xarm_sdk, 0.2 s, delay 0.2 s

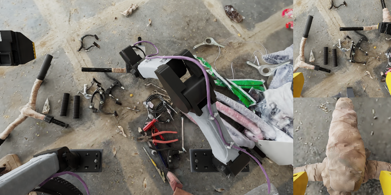R 453 35 84, 54 1 -84, 2 -100 0, 82. L 271 313 505, 44 0 -90, 0 -100 0, 93. Camera 84 0 799, 26 0 -97, 0 -100 0
right.set_servo_cartesian([452.7, 35.1, 84.1, -179.9, -33.0, 1.3])
right.set_gripper_position(751)
left.set_servo_cartesian([271.2, 313.4, 504.5, 179.8, -26.3, 0.3])
left.set_gripper_position(850)

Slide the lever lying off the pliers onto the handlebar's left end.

right.set_servo_cartesian([460.8, 33.7, 67.4, -179.3, -31.9, 2.5])
right.set_gripper_position(746)
